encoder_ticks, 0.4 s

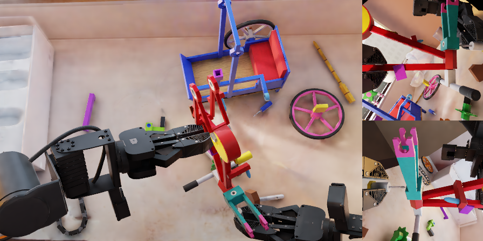R joints -53 -73 119 -115 -60 -25 17, 234 -75 97, 19 92 -34, 84 -33 -43, 17. L joints -19 59 -42 -126 -98 -24 8, 363 -5 230, 31 -91 -28, 71 42 -56, 12. Camera 159 0 909, 32 6 -94, 2 -100 -6
1443,1220,3407,742,1364,1762,2242,17,1835,2716,1574,611,937,1779,2144,12

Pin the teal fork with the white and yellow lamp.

1447,1220,3407,750,1370,1745,2247,0,1835,2716,1574,611,937,1779,2144,0
